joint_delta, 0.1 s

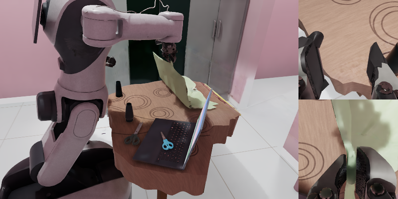R joints 3 -89 -9 -67 -17 -10 67, 484 85 253, 24 15 -96, 96 -16 22, 8. L joints 135 -10 -64 -93 46 -2 63, 203 367 180, 76 -59 -27, -61 -79 1, 39. Camera -182 -1026 754, 37 78 -51, 90 -43 0

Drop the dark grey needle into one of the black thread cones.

R481509495471504515498492 L530550496505449499513501
